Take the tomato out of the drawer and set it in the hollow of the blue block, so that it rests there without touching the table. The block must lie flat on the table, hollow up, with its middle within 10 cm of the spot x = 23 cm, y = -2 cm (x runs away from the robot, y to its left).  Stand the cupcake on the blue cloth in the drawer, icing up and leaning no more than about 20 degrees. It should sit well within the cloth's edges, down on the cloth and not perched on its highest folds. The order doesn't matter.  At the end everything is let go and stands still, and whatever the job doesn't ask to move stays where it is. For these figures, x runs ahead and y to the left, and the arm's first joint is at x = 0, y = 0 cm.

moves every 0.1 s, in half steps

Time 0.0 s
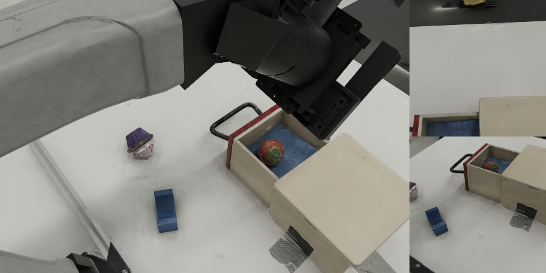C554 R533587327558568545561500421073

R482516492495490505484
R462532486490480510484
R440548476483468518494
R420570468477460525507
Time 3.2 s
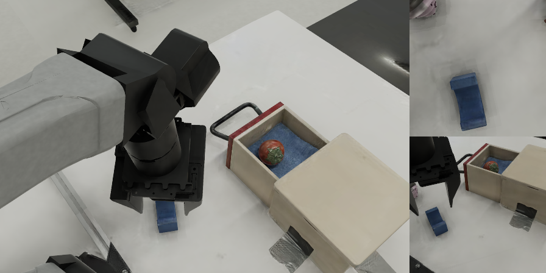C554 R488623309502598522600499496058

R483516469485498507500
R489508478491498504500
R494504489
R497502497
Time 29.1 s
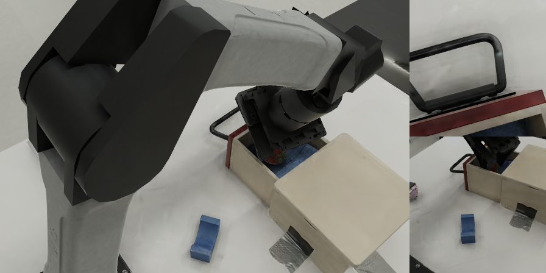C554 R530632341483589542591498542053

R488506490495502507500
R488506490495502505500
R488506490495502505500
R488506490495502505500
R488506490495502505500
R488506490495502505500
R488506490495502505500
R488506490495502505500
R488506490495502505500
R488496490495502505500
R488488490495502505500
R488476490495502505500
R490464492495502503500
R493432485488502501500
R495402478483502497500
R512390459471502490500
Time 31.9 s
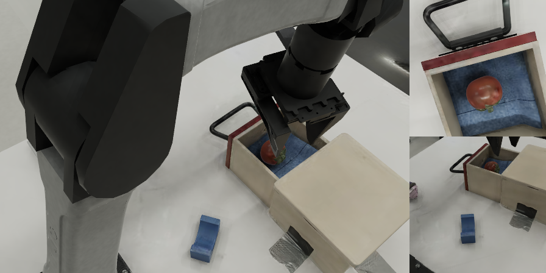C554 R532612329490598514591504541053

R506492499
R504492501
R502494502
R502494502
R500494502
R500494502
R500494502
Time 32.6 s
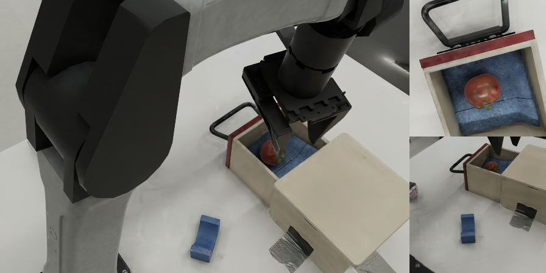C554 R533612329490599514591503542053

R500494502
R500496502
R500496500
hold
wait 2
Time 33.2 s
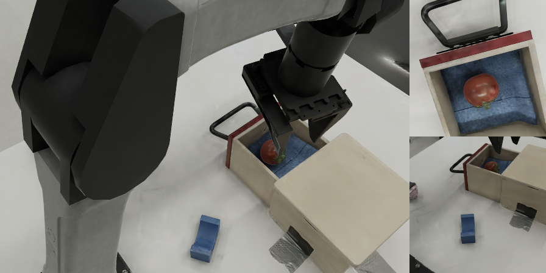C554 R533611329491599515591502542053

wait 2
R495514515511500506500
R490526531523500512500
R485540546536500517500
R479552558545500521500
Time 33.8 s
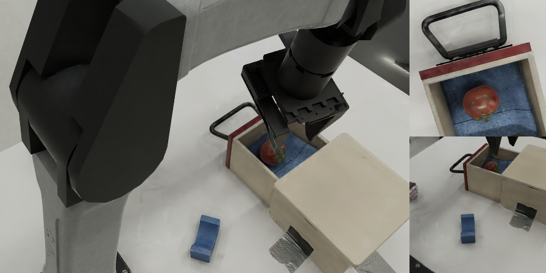C554 R532614332487597523591502541053

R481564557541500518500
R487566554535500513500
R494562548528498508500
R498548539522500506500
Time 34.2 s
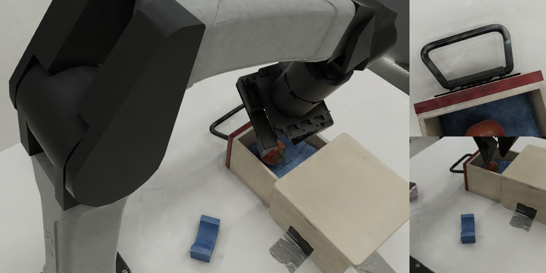C554 R529623337481592535591503542053

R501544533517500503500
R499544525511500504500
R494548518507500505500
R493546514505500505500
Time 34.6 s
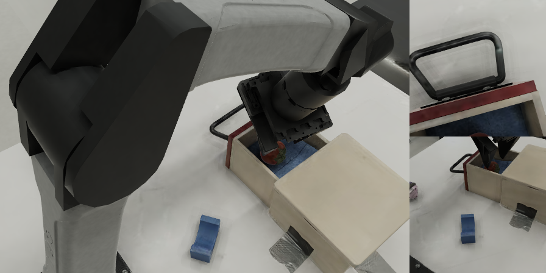C554 R530626339483591539591499542053

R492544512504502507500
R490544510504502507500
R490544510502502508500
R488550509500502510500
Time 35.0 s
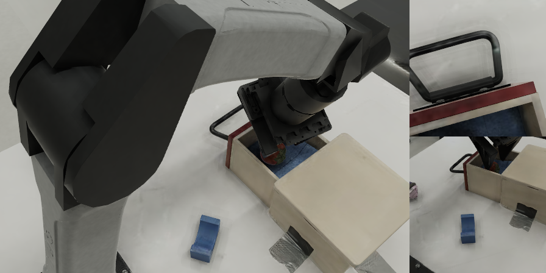C554 R531628340484590540591497542053

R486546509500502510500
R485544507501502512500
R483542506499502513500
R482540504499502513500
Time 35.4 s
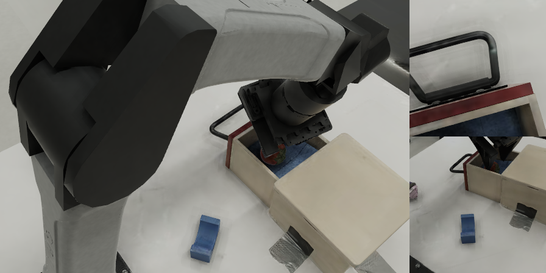C554 R531628340485590541591496542053

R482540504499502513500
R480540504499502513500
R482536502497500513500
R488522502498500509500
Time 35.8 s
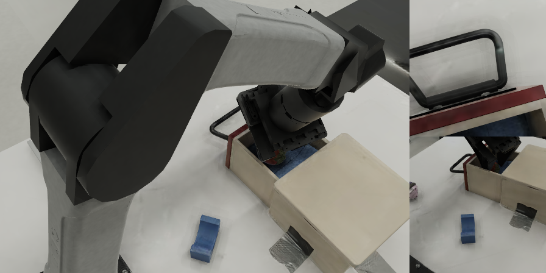C554 R530632340482590541591499541052

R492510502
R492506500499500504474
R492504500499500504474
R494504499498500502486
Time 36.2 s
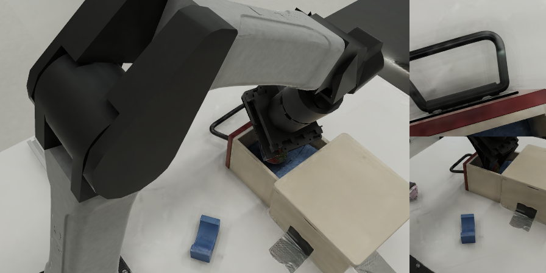C554 R530633341481589541591501541035

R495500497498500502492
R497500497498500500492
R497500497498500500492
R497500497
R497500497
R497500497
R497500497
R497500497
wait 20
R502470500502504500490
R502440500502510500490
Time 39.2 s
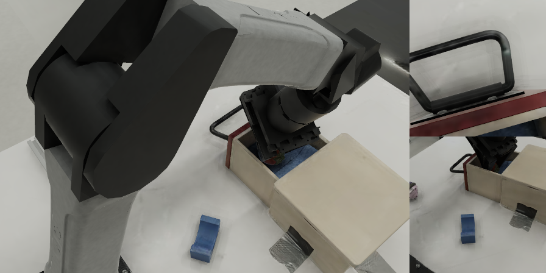C554 R528633340480590539591503541035

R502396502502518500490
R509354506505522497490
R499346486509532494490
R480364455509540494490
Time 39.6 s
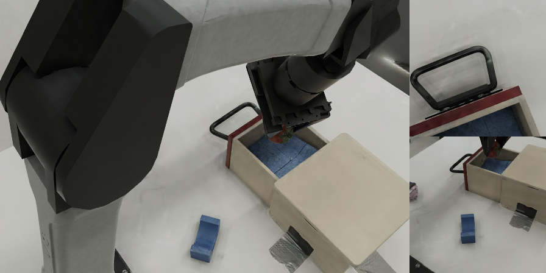C554 R528616340485589543595501531035

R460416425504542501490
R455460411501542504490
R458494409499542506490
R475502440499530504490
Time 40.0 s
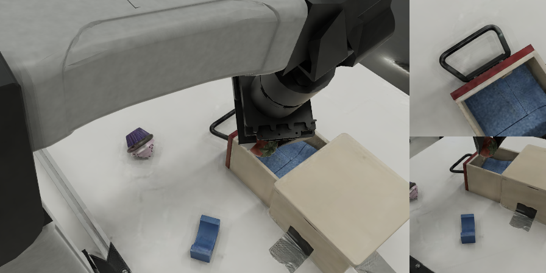C554 R520610327492589545599503511034

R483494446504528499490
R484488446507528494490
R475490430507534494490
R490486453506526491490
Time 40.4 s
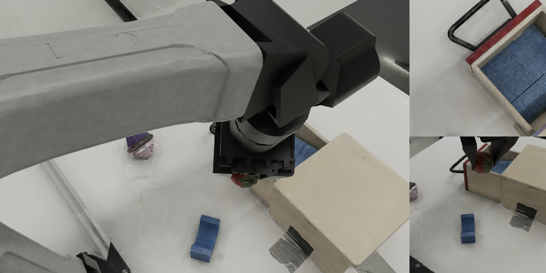C554 R514610316498589545600504497034

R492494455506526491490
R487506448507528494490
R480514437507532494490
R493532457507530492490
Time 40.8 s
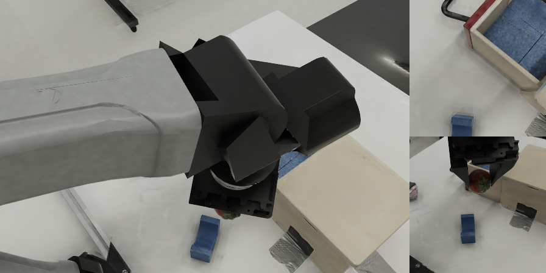C554 R508612306504589545598504482034

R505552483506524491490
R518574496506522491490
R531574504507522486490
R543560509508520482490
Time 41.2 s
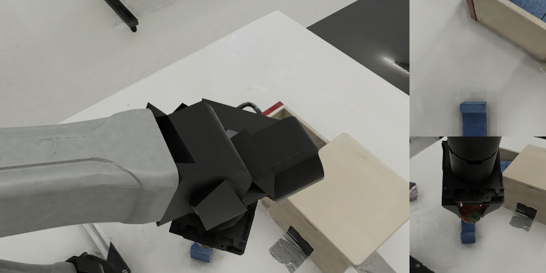C554 R503626303504590543596509473034

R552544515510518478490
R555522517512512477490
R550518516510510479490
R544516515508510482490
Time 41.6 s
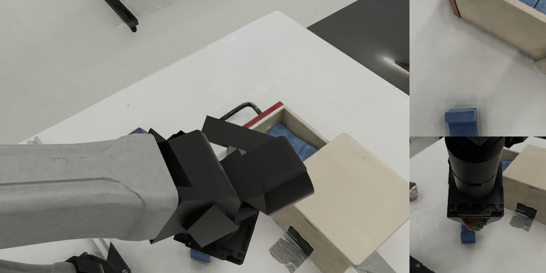C554 R505632303510589544594505468034

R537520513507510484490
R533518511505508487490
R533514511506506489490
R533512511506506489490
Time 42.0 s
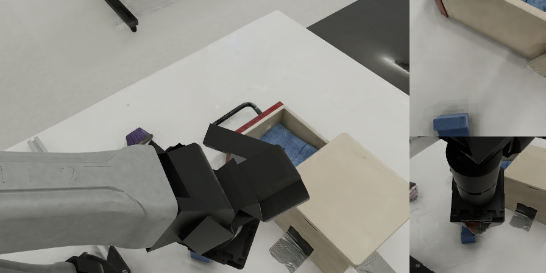C554 R507636303514589544593503464034

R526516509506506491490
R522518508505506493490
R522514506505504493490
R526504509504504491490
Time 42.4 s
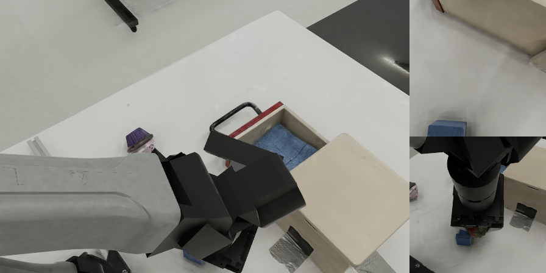C554 R506639303514589544593504463034

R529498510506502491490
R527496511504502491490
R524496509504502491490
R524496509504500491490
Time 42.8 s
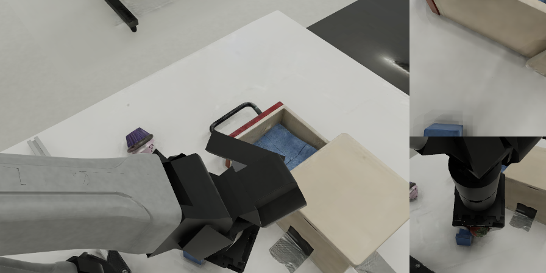C554 R507639304516588544592503462034

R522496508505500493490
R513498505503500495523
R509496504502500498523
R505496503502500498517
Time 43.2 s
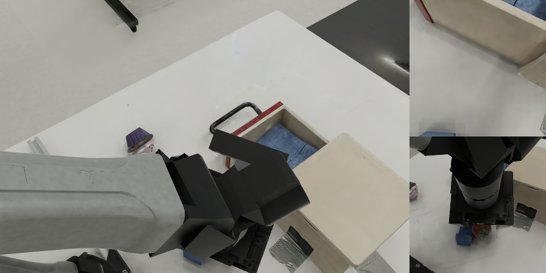C554 R509639304518587545592501462058

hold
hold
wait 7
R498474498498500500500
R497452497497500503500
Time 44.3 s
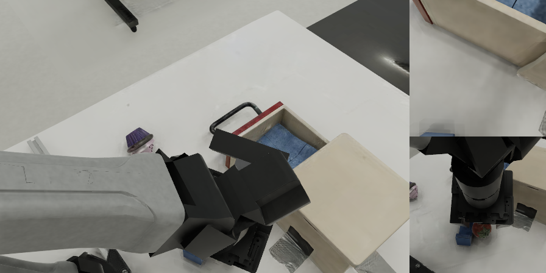C554 R510638305518587545592500462057

R477432470487500507500
R457426444478500511500
R443450434474500514500
R440478437475498518500
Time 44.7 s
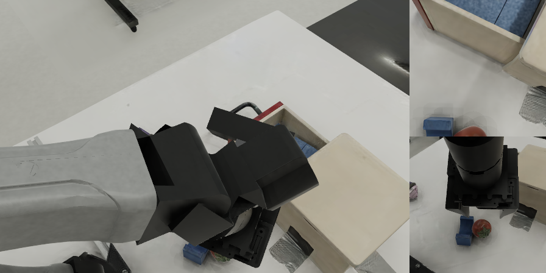C554 R509626301520589542592498461057

R444496448477498519500
R456498458481496516500
R470490465486496509500
R477486470489496504500
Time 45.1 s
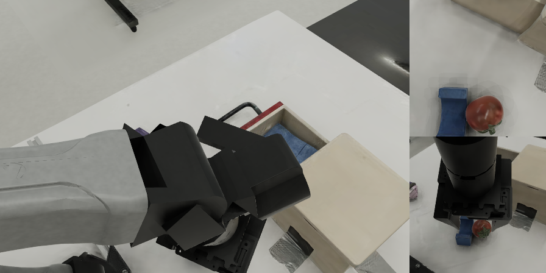C554 R503626296514592536592502461057

R482484471488496502500
R482486473489496504500
R485488479491498504500
R488492482492498502500
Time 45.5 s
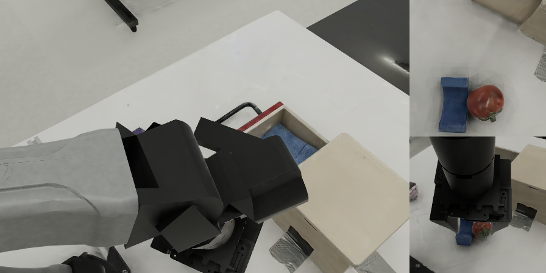C554 R502625294513593534592502461057

R491494486494496501500
R491494488494496501500
R492494490494498501500
R492494490494498501500
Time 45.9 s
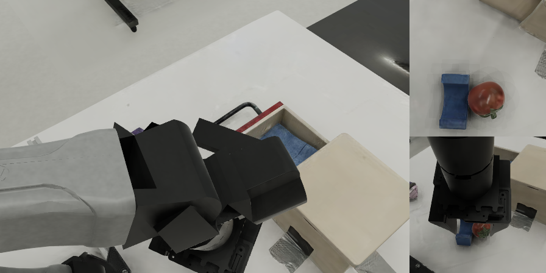C554 R501625293513594533592501461057

R494494491
R497496495
hold
hold
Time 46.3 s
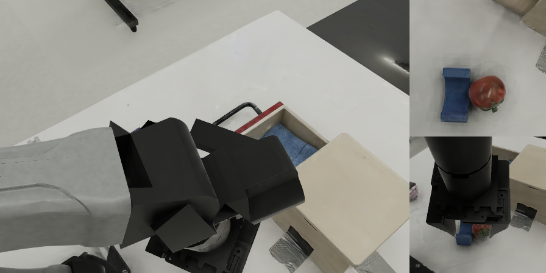C554 R501625292512594531592501462057

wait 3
R518510525506502499500
R535522548513506495500
R540526555515506493500
R547540559516510490500
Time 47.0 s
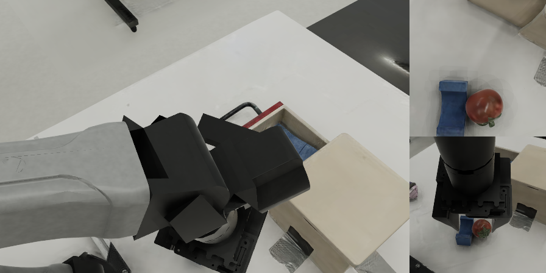C554 R504626296514593533592500462057

R541552557517510492500
R531562551516510497500
R520548537512508499500
R516542529512506498500
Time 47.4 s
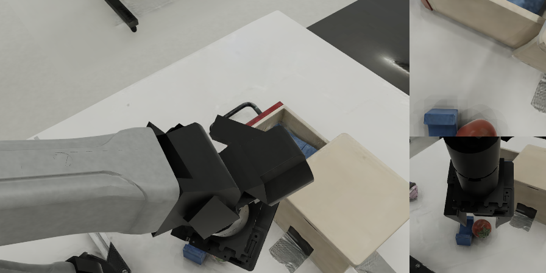C554 R508632301517592536591499459057

R511540524510504498500
R502548520508504500500
R497542515507502503500
R497536515507502503500
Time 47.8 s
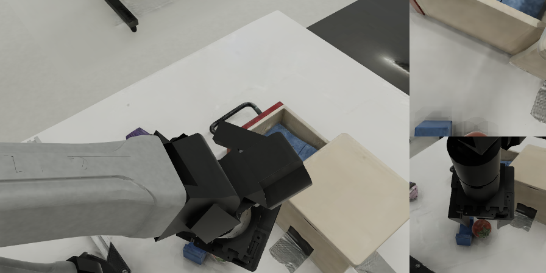C554 R509635302518591537591498458057

R499534515507502503500
R497536513507502503500
R492540512505502505500
R492540510505502505500
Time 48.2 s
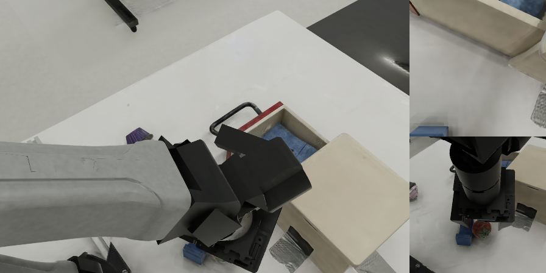C554 R510638303519591537591498458057

R492534512505502503500
R492528510507502503500
R492522510507502503500
R492520510505502503500
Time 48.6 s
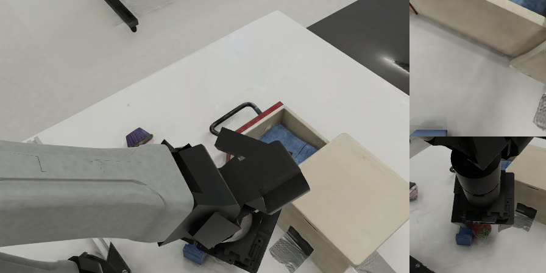C554 R510639303519591537591498458057

R491520508505502505500
R490520508505502505500
R489518506505500505500
R491512508
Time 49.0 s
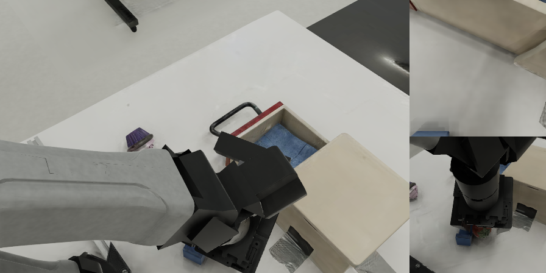C554 R509642303518591538590499457057

R497504507
R501500506502500502470
R498500502500500500470
R498500500500500500484
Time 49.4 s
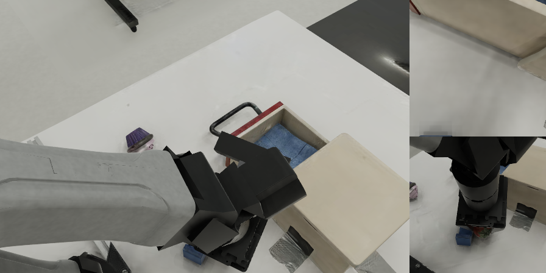C554 R509642304518590539590501457035

R500500498498500500492
R500500498498500500493
R500500498498500500493
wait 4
R500476498
R500454498
R479436507
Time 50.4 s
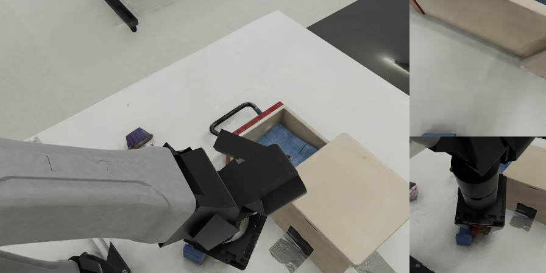C554 R509640305517590539591501458035

R461426517
R452452514
R455482501497506503490
R469504490493510506490
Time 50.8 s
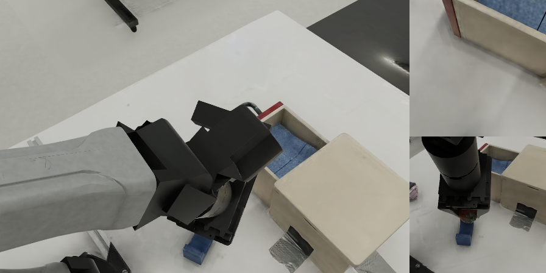C554 R503633310518589543592501461035

R479510486493510504490
R484516483493508504490
R490518482494506501490
R495516485496504499490
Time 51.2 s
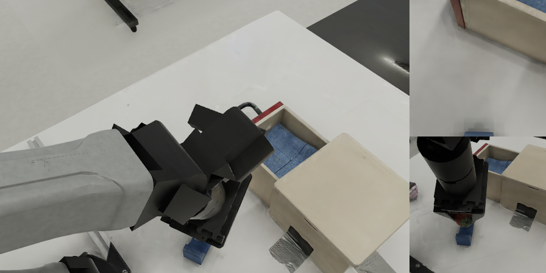C554 R501635309516590540591502459034

R499518488
R505516493497504497490
R509512496499504494490
R512506498499504494490
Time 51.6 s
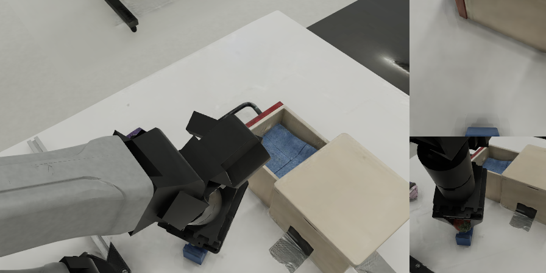C554 R500637308515591540591503458034

R509504496499504494490
R509504496499502494490
R507504496
R507504494
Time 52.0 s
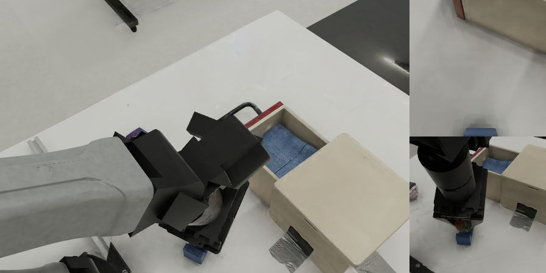C554 R500638308516590540591502458034

R507502496
R505500497499502496523
R504498499500502498523
R502498500500500498517
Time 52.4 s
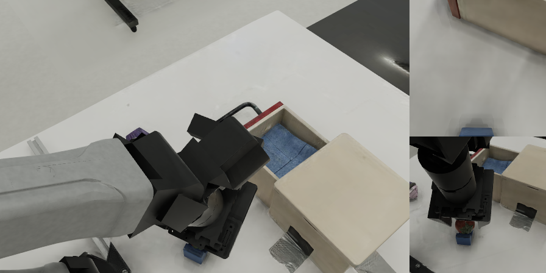C554 R501638308518590539590500457058

hold
hold
hold
hold
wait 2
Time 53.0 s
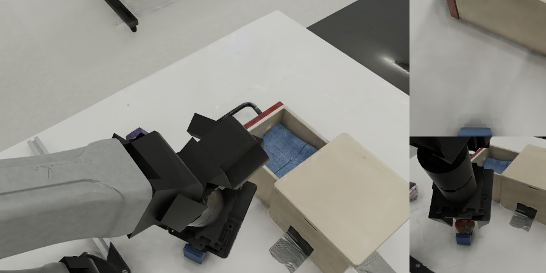C554 R501638308518590539590500457056

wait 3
R500490500
R500482500502500500500
R500468500
R498458498504500501500
R495438505506492501500
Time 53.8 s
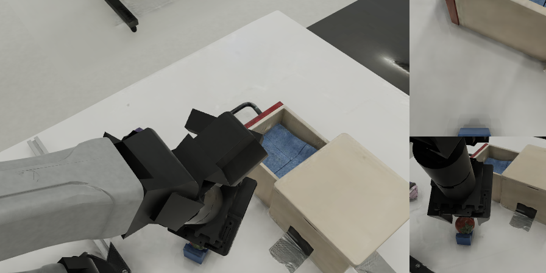C554 R502635308520589540590498457056

R490422512510484500500
R482440522513468501517
R473468528513456503517
R465496530511448506509
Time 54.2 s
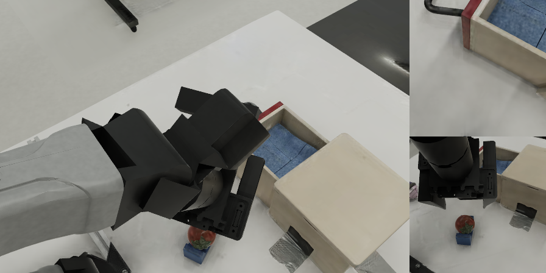C554 R502627311520585548595496468075

R464504534513444505500
R463508538516440507500
R464512540516440507500
R466514542516438507500
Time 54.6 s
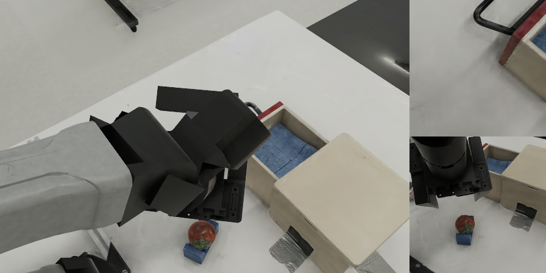C554 R499627316506583556600498492074

R466512544518438506500
R469512545520438506500
R473508549522440506500
R476502550524440505500
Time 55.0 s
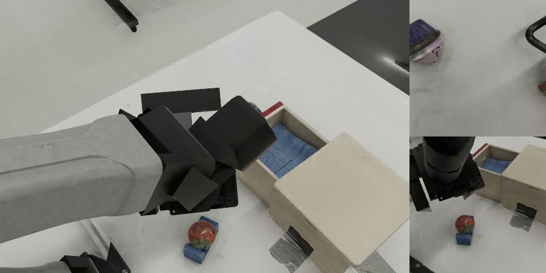C554 R494631320487580559598503518074

R479498554526440505500
R483490557528440504500
R488486558529442504500
R489484543523456503500
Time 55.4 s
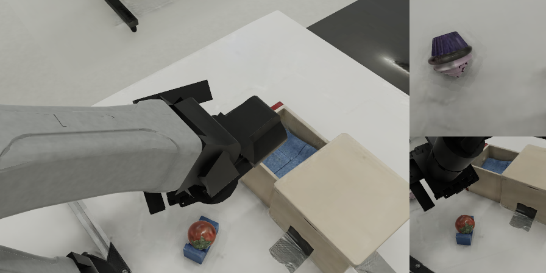C554 R493633326470574560590502543074

R483486534520460506500
R480488529516464509500
R480490529515466511500
R483490524512472510500
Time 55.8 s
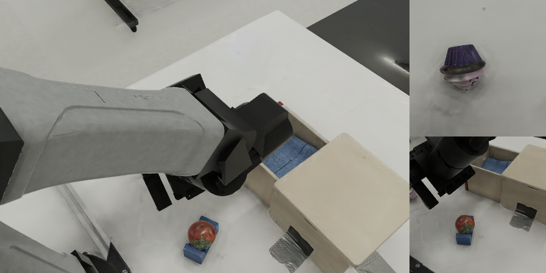C554 R491633330460571558582500557074

R482488522510472510500
R482488522510472510500
R483490524511472512500
R483490518511478512500
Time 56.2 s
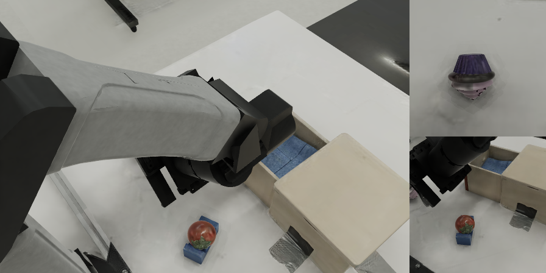C554 R490633332452568555575500566074

R486488513508484510500
R488486509506490509500
R491486508506494509500
R491488508504496509500
